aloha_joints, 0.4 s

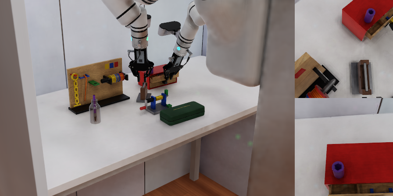R joints 60 98 -148 -66 -141 -55 253, 472 -137 53, 47 -2 -88, -5 -100 0, 12. L joints -61 -106 114 64 129 77 -185, 416 47 104, 18 -18 -97, -72 -70 0, 17. Camera -631 852 578, 72 -57 -39, -62 -78 0
[-1.063, -1.857, 1.985, 1.109, 2.246, 1.352, -3.234, 0.26, 1.039, 1.713, -2.582, -1.152, -2.457, -0.966, 4.424, 0.18]

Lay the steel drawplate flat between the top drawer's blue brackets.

[-1.063, -1.857, 1.985, 1.109, 2.246, 1.352, -3.234, 0.25, 0.981, 1.687, -2.607, -1.328, -2.544, -1.044, 4.531, 0.00]
